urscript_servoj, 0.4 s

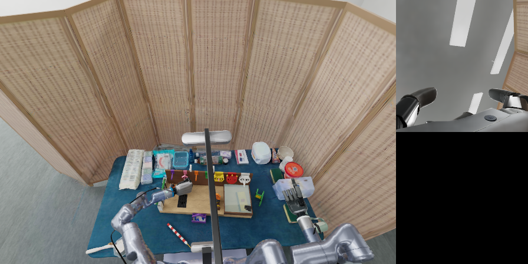R joints 7 -47 -3 -106 -87 86 150, 320 -452 397, 54 2 84, 82 -23 -52, 69, tips -16 85 133, -23 146 135, -28 81 85, -45 82 78, -63 85 73. L joints -56 -90 -6 -46 127 57 42, 518 100 121, 78 0 -62, -6 -99 -9, 12, tips -6 95 114, 14 113 144, 16 84 79, 34 90 74, 51 88 66. Camera -105 22 1252, 69 -2 -73, -5 -100 -2
servoj([0.1144, -0.8116, -0.0552, -1.8559, -1.5257, 1.4936, 2.6255]) # right
rq_move(88) # right
set_thumb([-0.016, 0.085, 0.133]) # right
set_index([-0.023, 0.146, 0.135]) # right
set_middle([-0.028, 0.081, 0.085]) # right
set_ring([-0.045, 0.082, 0.078]) # right
set_little([-0.063, 0.085, 0.073]) # right
servoj([-0.9796, -1.5641, -0.1131, -0.8073, 2.2177, 0.9980, 0.7408]) # left
rq_move(225) # left
set_thumb([-0.006, 0.095, 0.114]) # left
set_index([0.014, 0.113, 0.144]) # left
set_middle([0.016, 0.084, 0.079]) # left
set_ring([0.034, 0.090, 0.074]) # left
set_little([0.051, 0.088, 0.066]) # left

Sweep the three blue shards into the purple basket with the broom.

rq_move(78) # right
set_index([-0.023, 0.145, 0.135]) # right
servoj([-0.9875, -1.5810, -0.1076, -0.7660, 2.2214, 1.0110, 0.7213]) # left
rq_move(255) # left
set_index([0.014, 0.113, 0.143]) # left
